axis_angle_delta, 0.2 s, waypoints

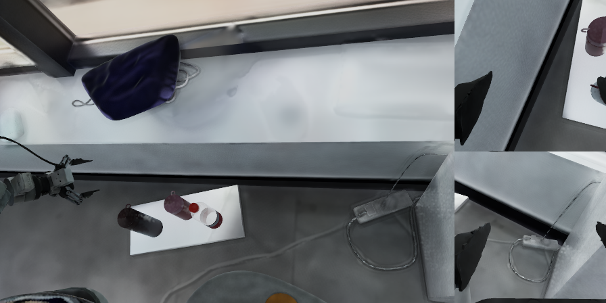R 196 -278 455, 72 60 -34, 68 -71 19, 92. L 227 656 380, 55 -20 -81, -72 -61 -33, 92. Camera 205 -144 1260, 23 42 -88, 41 -86 -31

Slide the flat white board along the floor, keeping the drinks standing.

right position: 0.8 1.9 -2.8; rotation: -0.26 0.20 0.94 2.2
left position: -1.3 1.8 -2.3; rotation: 0.64 0.42 -0.64 3.9
